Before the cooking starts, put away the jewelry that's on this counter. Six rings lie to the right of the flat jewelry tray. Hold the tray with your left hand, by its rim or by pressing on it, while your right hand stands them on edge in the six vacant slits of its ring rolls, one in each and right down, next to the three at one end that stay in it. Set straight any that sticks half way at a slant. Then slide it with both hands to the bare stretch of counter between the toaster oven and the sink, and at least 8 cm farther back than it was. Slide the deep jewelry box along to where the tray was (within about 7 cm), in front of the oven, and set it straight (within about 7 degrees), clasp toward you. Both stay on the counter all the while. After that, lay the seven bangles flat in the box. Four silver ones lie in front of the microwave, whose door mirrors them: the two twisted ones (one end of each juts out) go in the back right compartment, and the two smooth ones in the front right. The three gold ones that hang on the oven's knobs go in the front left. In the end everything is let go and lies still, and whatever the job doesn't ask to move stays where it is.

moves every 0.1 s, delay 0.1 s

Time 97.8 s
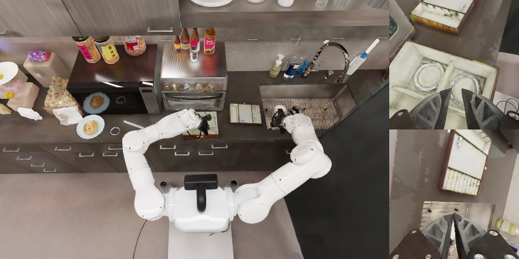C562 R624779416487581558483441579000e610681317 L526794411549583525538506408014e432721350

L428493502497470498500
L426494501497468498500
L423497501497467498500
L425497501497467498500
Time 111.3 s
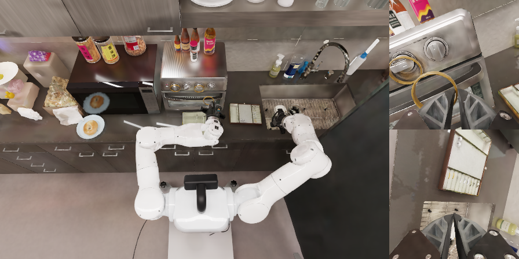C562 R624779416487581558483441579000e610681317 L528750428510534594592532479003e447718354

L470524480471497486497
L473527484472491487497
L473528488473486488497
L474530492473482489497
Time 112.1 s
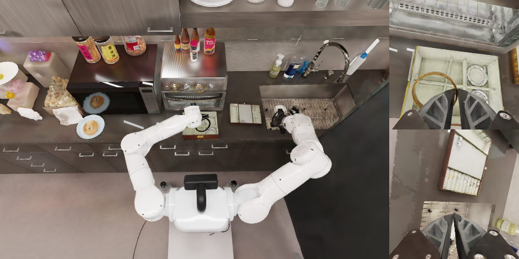C562 R624779416487581558483441579000e610681317 L507774416509588547599486508003e432726350

L478533498475476491497
L486539498477478490497
L494542499480479490497
L499536499488487493497
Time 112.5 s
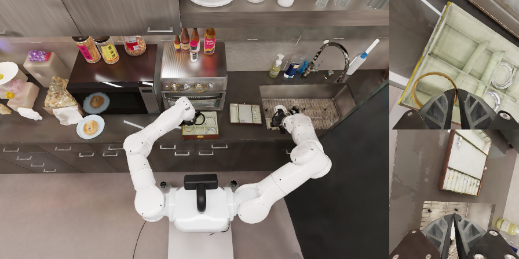C562 R624779416487581558483441579000e610681317 L500789413512598516587482546003e434729350

L500529501495495497497
L502522500e505520497
L501520500e505520497
L503513499
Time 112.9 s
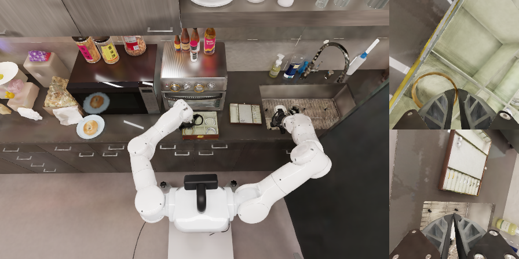C562 R624779416487581558483441579000e610681317 L499804413516598507580483558003e437737350

L502507501
L500502501501500499514
L498500499501500500511
L498499499500500500507
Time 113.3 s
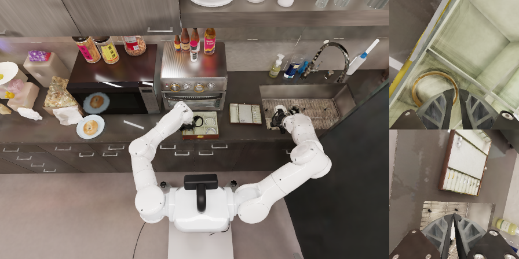C562 R624779416487581558483441579000e610681317 L499807413517598507580482558010e437740349

hold
hold
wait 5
L500490499502501501500
L500480498504501502500
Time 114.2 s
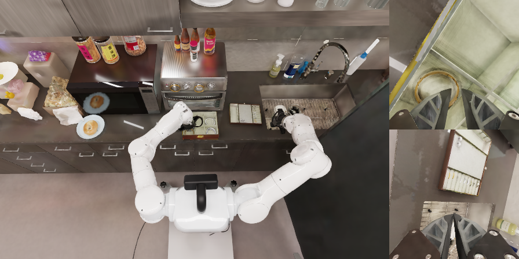C562 R624779416487581558483441579000e610681317 L499806413517598507580482558014e436740349

L500464498507503504500
L500455496509505505500
L504455499515512507500
L506461502520518509500
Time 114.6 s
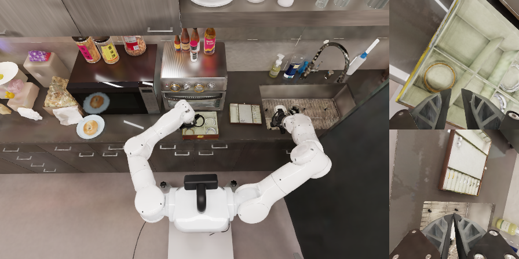C562 R624779416487581558483441579000e610681317 L499794411512598514583482553014e433735349

L509466502523522510500
L510468503525524510500
L511469503526525511500e487472496
L511470504526524511500e487470496
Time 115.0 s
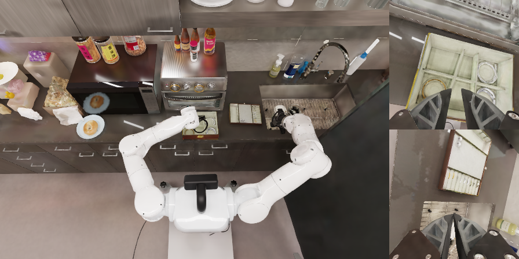C562 R624779416487581558483441579000e610681317 L503778413507588546598484515014e429727348

L509469508527521513500
L510470510526518513500
L514470515527514514500
L513470520529510514500
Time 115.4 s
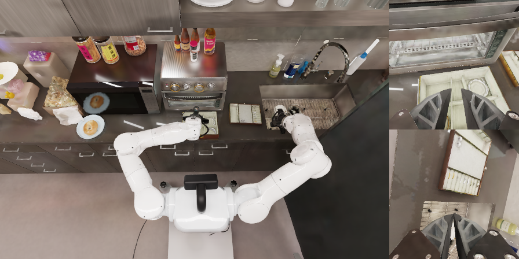C562 R624779416487581558483441579000e610681317 L508764418509566575599505484014e427719347

L517471524530506515500
L517471530531501515500
L516474530529499513500
L514478528526498512500
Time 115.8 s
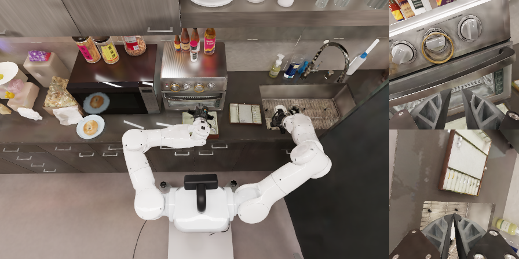C562 R624779416487581558483441579000e610681317 L513750430504528596593533487014e435716351

L510485519517498508500
L507492511510499505500
L503496506505500502500
L501501502
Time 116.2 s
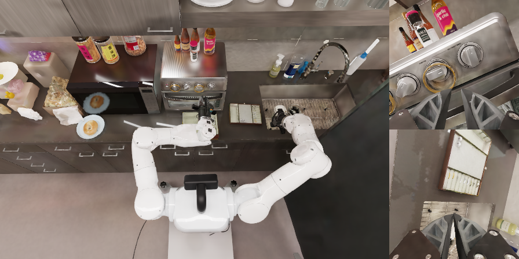C562 R624779416487581558483441579000e610681317 L516744437500506600589545498014e444716353

hold
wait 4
L501501510
L501501520
L498501521
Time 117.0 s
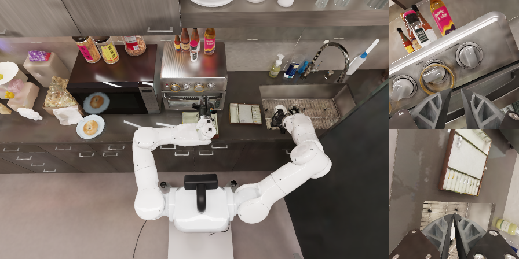C562 R624779416487581558483441579000e610681317 L517745440500506600589545497014e445717354

L499501518
L500501515
L500500512
L500501507
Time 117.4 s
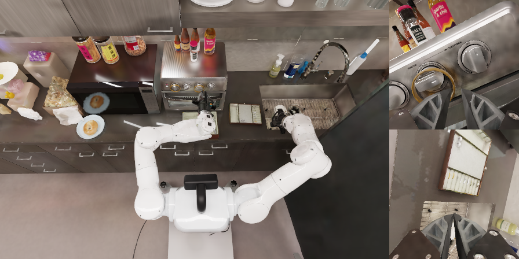C562 R624779416487581558483441579000e610681317 L517745446500505600589545498014e447717354

L500501504
L500500502500500500486
L499499501500499500486
L502501500
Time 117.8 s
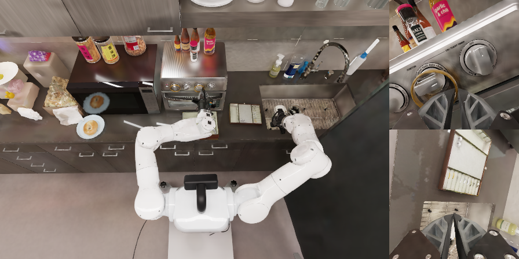C562 R624779416487581558483441579000e610681317 L516745449499505600589545499003e448718354

L502501499
L502501499e498505500
L502502499e498505500
L501502499
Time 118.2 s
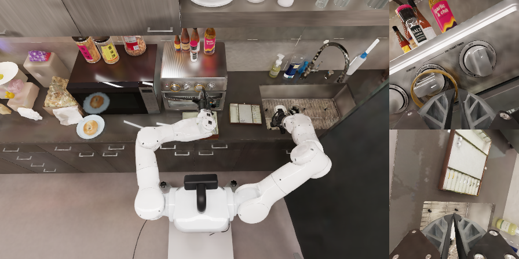C562 R624779416487581558483441579000e610681317 L516744449499505600589545499003e448718354

hold
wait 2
L500499497
L500497495
L500497480
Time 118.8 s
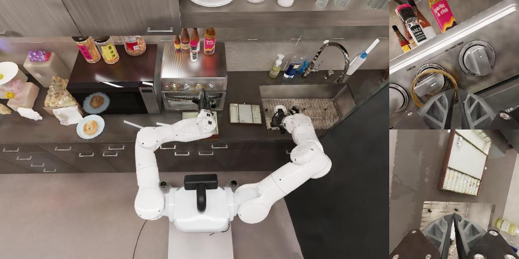C562 R624779416487581558483441579000e610681317 L516745449499505600589545499003e448718354

L499496466499501500498
L495503462489504496497
L488506464481505492497
L483509468474505488497e456501486
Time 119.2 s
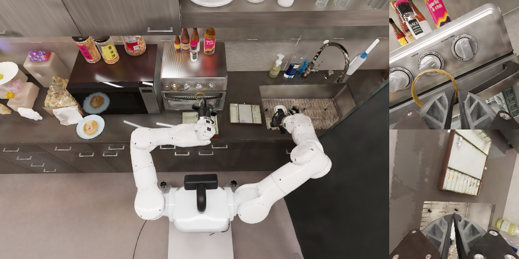C562 R624779416487581558483441579000e610681317 L517748434504518598590541489003e440717352

L482514471469505486498e455505483
L480518478470499485498
L480521483471493486498
L483527487472487487498
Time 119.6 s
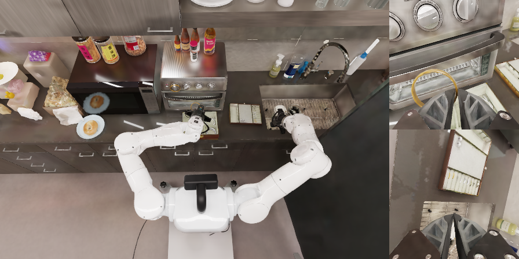C562 R624779416487581558483441579000e610681317 L511758421515558580595513472003e426718347

L482527493473481488498
L484531494473478489498
L485532496473475490498
L486535497472474491498
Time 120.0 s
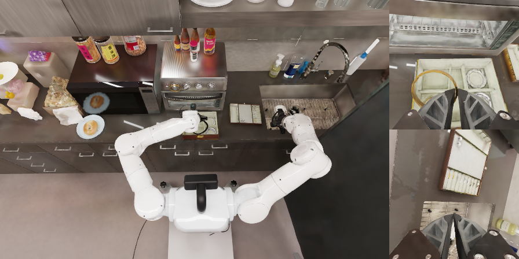C562 R624779416487581558483441579000e610681317 L506770416512581557599490494003e426721347

L486535498473474491498
L488537498474474490498e513511504
L490540499475474490498e513517503
L492540501481480492498
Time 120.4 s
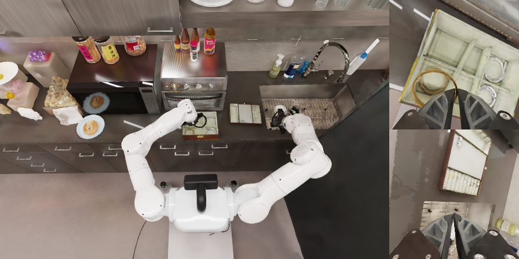C562 R624779416487581558483441579000e610681317 L501787412512597520589481541003e433728350

L496538501487486494498
L498528502494493497498
L498521502e504519497
L497513502e502516497
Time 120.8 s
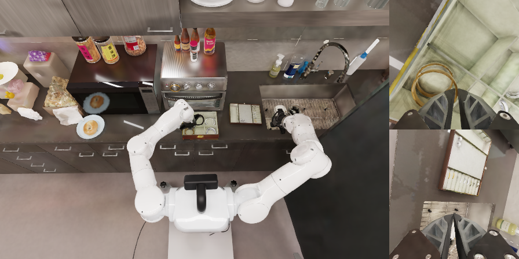C562 R624779416487581558483441579000e610681317 L500801412517598507580482558003e436735350

L498509501
L496502502501499500514
L495500501501499500512
L494499501500499501508
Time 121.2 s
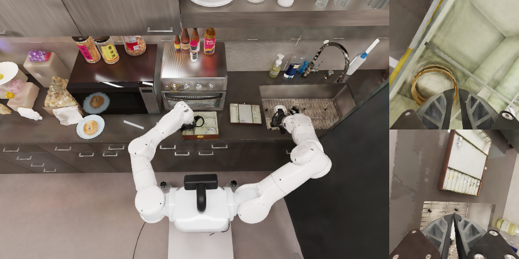C562 R624779416487581558483441579000e610681317 L501805412518598507580482558010e437739349

L495499502
L496498503
L497498503
L497498503
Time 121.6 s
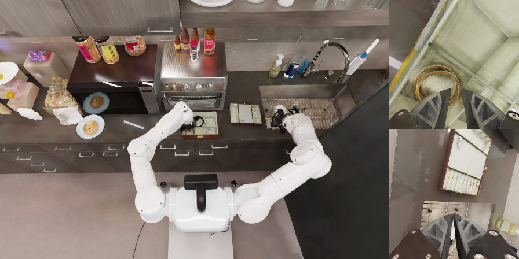C562 R624779416487581558483441579000e610681317 L500805412518598506580482558014e436739349

L498498502
L498499501
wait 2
L499490499502501501500
L499480498504502502500
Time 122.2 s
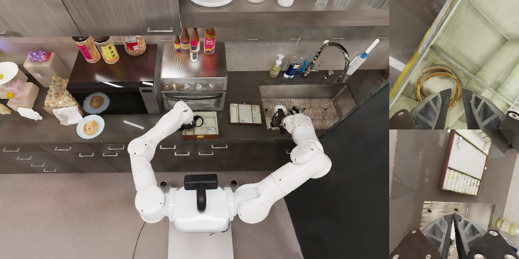C562 R624779416487581558483441579000e610681317 L499804412517598507579482558014e436738349

L500467496508505504500
L498459495510507506500
L496459498516514508500
L493464502521519509500
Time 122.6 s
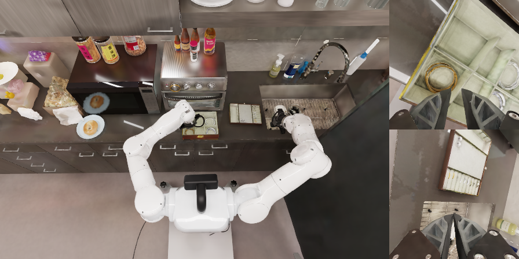C562 R624779416487581558483441579000e610681317 L499790411511598518586482548014e431733348

L491470501523522509500
L490471502524524510500
L489472503524523511500e471476485
L489472504525522511500e472477483
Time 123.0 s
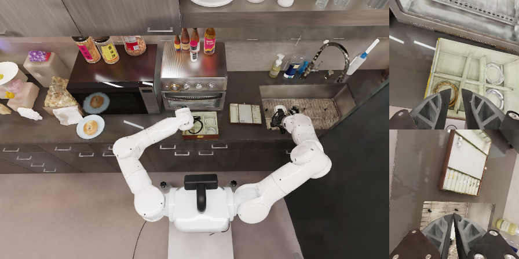C562 R624779416487581558483441579000e610681317 L496778412507589544597484517014e423727345

L486471508526520513500
L487472510525517513500
L488472515526513513500
L487472519527509514500
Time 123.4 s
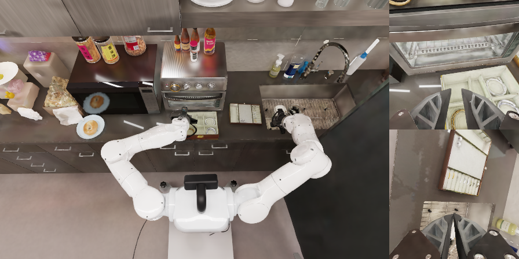C562 R624779416487581558483441579000e610681317 L490763418510564576598506483014e412721338

L487473526528504515500
L487472532530500514500
L488476531527499512500
L489482528523498511500e507513506
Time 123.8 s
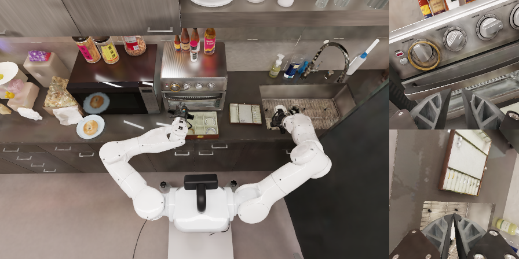C562 R624779416487581558483441579000e610681317 L485748430504526596593534487014e411721337

L493490520516498508500e506512505
L496498511509498505500
L499499505504499502500
L500503501
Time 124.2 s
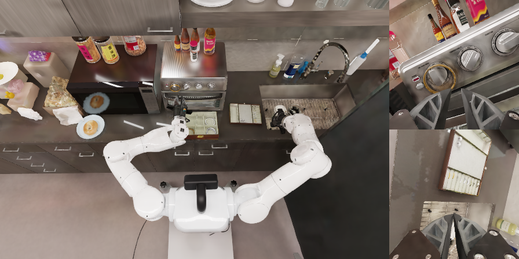C562 R624779416487581558483441579000e610681317 L482742437499505600589545498014e413724338

L500504500
L500503500
L500503500
L500503499
L500503499
L501502500
hold
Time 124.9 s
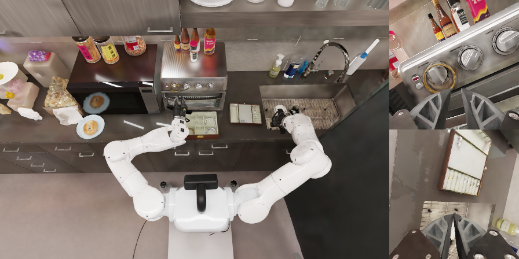C562 R624779416487581558483441579000e610681317 L482743437499505600589545499014e413724339

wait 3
L500501510
L500502521
L499501522
L500500519
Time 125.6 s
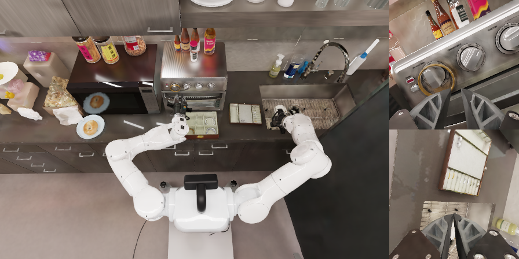C562 R624779416487581558483441579000e610681317 L482744441499506600589545498014e415724340

L500500515
L500499512
L500499508
L500499505
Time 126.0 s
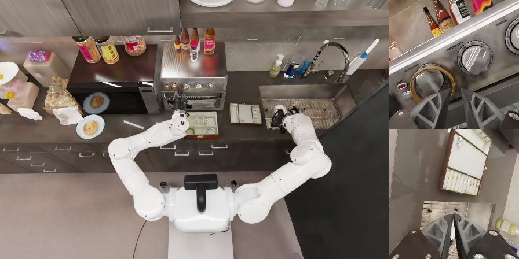C562 R624779416487581558483441579000e610681317 L481744448499506600589545498014e417724342

L501498503501500500486
L501498501501500500486
hold
hold
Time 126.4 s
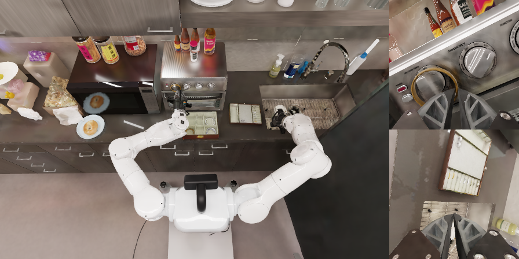C562 R624779416487581558483441579000e610681317 L481744449499505600589545499004e418724342

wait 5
L501499497
L501497495
L500497481
L498497468499500500497
L502504462490503496497
